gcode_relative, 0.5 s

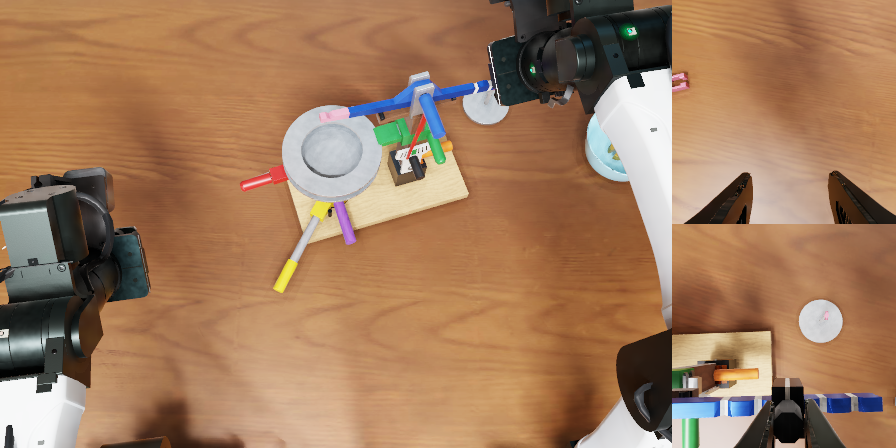R 452 -157 247, 48 13 -87, 28 -96 1, 12. L 252 283 200, 56 8 -82, 14 -99 0, 35. Camera 35 35 898, 33 1 -94, 1 -100 0

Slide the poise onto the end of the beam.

T1 G91 G1 X-0.3 Y-0.4 Z-0.7 A-0.1 B-0.1 C0.3 S38.1
T2 G91 G1 X0.0 Y0.0 Z0.0 A0.0 B0.0 C0.0 S35.6
